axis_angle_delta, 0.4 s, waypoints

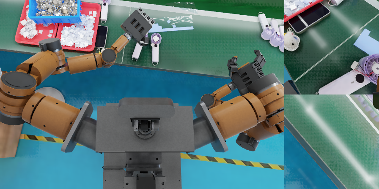R 345 -558 140, 79 -1 -61, -1 100 -3, 91, tips -95 -65 156, -133 -159 151, -109 -180 149, -37 -91 43, -19 -109 35. L 529 -1 105, 17 7 -98, 98 -9 16, 40, tips -93 74 149, -108 127 143, -71 132 147, -37 90 43, -19 109 35. Camera -154 20 1358, 23 -1 -97, 0 -100 1

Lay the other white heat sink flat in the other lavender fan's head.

right position: 0.0 0.0 0.0; gripper: 9.1; thumb: 0.0 0.0 0.0; index: 0.0 0.0 0.0; middle: 0.0 0.0 0.0; ring: 0.0 0.0 0.0; little: 0.0 0.0 0.0
left position: 0.2 0.9 -2.0; rotation: 0.55 -0.79 -0.27 0.1; gripper: 3.9; thumb: 0.0 0.0 0.0; index: 0.1 -0.1 0.0; middle: 0.0 0.0 0.0; ring: 0.0 0.0 0.0; little: 0.0 0.0 0.0
